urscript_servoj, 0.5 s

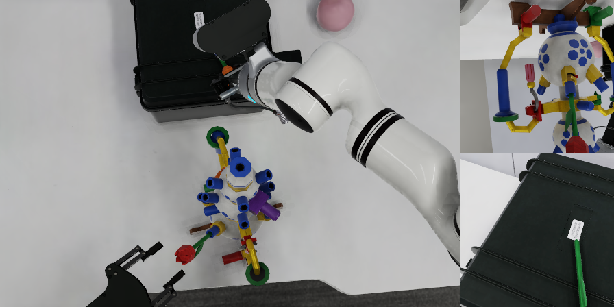R joints 72 115 -127 -34 53 45 17, 515 9 147, 44 24 -87, 48 -88 0, 24. L joints 14 -110 110 44 -144 -81 -25, 226 113 196, 61 -80 -2, 79 60 6, 43. Camera 160 27 977, 27 -1 -96, -5 -100 0
servoj([1.2496, 2.0066, -2.2085, -0.5888, 0.9183, 0.7822, 0.3031]) # right
rq_move(157) # right
servoj([0.2382, -1.9138, 1.9250, 0.7686, -2.5141, -1.4217, -0.4279]) # left
rq_move(76) # left

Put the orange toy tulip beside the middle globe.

servoj([1.2462, 2.0043, -2.2047, -0.5917, 0.9225, 0.7792, 0.2991]) # right
rq_move(255) # right
servoj([0.2402, -1.9138, 1.9248, 0.7686, -2.5156, -1.4241, -0.4266]) # left
rq_move(70) # left
